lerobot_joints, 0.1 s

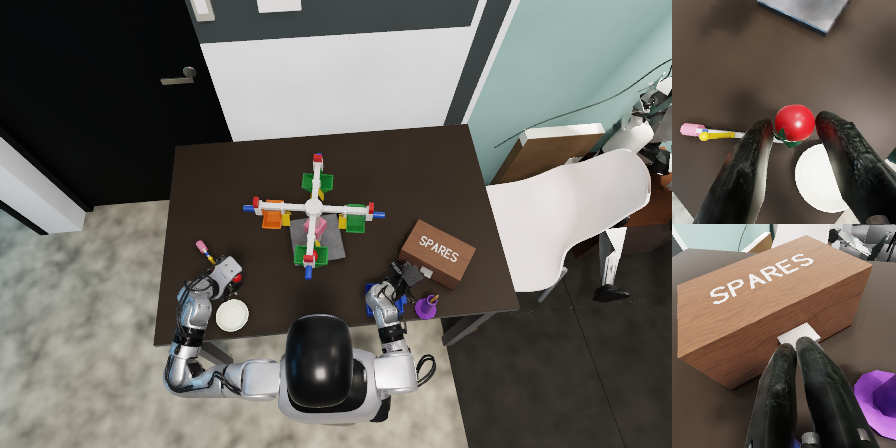R joints -9 -5 7 -9 34 20 -76, 295 -268 82, 49 -76 -43, -84 -54 -1, 0. L joints -5 78 11 -18 -24 52 -57, 279 247 149, 50 -34 -80, -70 -70 -15, 31. Camera -102 -7 1198, 45 -2 -89, -4 -100 1
{"right_j1.pos": -8.8, "right_j2.pos": -5.4, "right_j3.pos": 7.1, "right_j4.pos": -9.0, "right_j5.pos": 34.5, "right_j6.pos": 20.2, "right_j7.pos": -75.8, "right_grip.pos": 0, "left_j1.pos": -5.2, "left_j2.pos": 77.5, "left_j3.pos": 11.4, "left_j4.pos": -18.1, "left_j5.pos": -23.6, "left_j6.pos": 52.2, "left_j7.pos": -57.4, "left_grip.pos": 43}

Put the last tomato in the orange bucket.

{"right_j1.pos": -8.8, "right_j2.pos": -5.4, "right_j3.pos": 7.1, "right_j4.pos": -9.0, "right_j5.pos": 34.5, "right_j6.pos": 20.2, "right_j7.pos": -75.8, "right_grip.pos": 0, "left_j1.pos": -24.4, "left_j2.pos": 70.0, "left_j3.pos": 2.4, "left_j4.pos": -17.6, "left_j5.pos": -27.4, "left_j6.pos": 66.9, "left_j7.pos": -48.9, "left_grip.pos": 33}
